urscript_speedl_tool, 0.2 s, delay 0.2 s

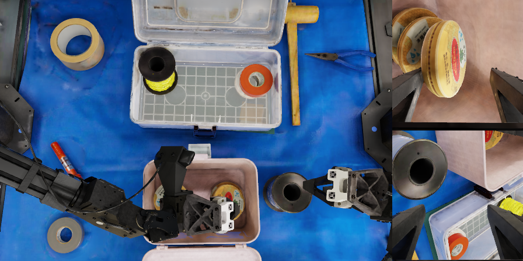R 213 613 29, -63 78 8, -77 -63 11, 55. L 54 702 -3, 71 70 11, 71 -70 -9, 55. Camera 794, 0 98 21, 100 0 0

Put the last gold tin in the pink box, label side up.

speedl(in_tool([0.000, 0.000, 0.000, 0.00, 0.00, 0.00]), a=5) # right
rq_move(31) # right
speedl(in_tool([0.021, 0.145, -0.048, -0.01, 0.00, 0.05]), a=5) # left
rq_move(34) # left
